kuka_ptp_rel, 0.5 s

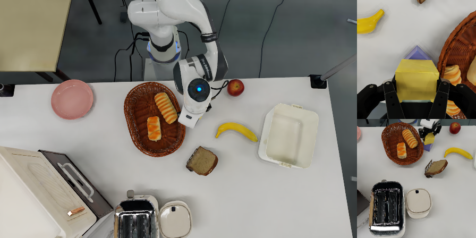R joints 5 -14 17 -142 5 129 -3, 414 167 93, 0 0 -100, 36 -93 0, 63. Camera 658 117 1150, -21 -1 -98, -4 100 0

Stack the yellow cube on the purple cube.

PTP_REL {A1 0.00, A2 0.00, A3 0.01, A4 -0.05, A5 0.00, A6 0.08, A7 0.00}
GRIP(21.7)
